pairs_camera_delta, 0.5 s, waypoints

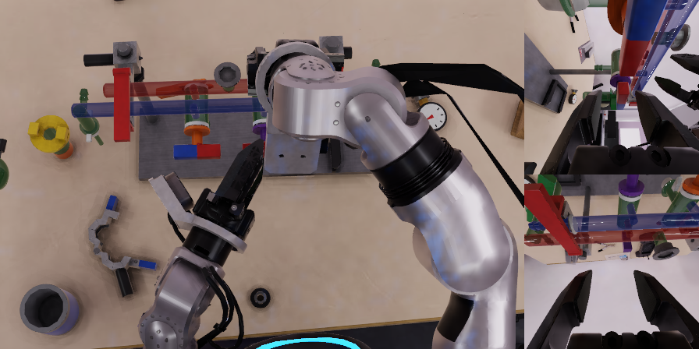R 27 -117 713, -4 -35 93, -100 -1 -5, 52. L -5 -22 785, 46 -86 24, 0 -27 -96, 41. Camera 927, 0 -28 -96

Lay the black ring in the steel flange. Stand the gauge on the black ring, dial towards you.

R: position x=+59 y=+36 z=-2 rotation rx=-13.6 ry=-31.8 rz=+1.4 grip=+6 | L: position x=-17 y=+51 z=+5 rotation rx=+11.7 ry=-8.0 rz=+14.7 grip=+1
